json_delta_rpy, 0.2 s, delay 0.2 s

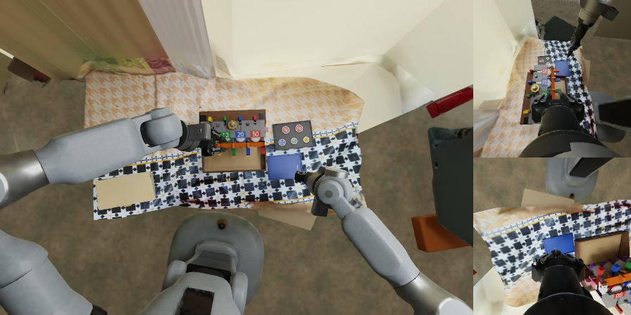R 450 -256 100, 19 14 -97, -6 99 13, 2. L 490 18 208, 10 -50 -86, -98 -19 -1, 23. Camera 364 -40 1082, 10 2 -99, 18 -98 0

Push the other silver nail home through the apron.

{"right": {"position": {"x": -3.7, "y": 12.9, "z": 38.4}, "rotation": {"roll": 5.2, "pitch": 4.9, "yaw": -7.0}, "grip": 0.00}, "left": {"grip": 0.22}}
